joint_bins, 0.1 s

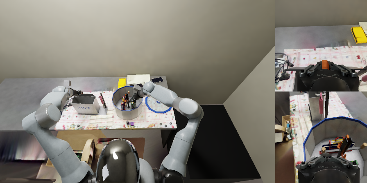R joints -124 -63 81 75 86 -24 -40, 610 -4 219, 18 56 -81, 95 -30 0, 0. L joints 102 66 -22 -71 -149 18 20, 709 427 270, 64 -6 -77, -10 -99 -1, 16. Camera -51 -62 1164, 64 -2 -77, -5 -100 -2

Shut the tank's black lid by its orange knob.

128 128 128 128 128 128 128 1 123 117 126 112 136 106 118 34
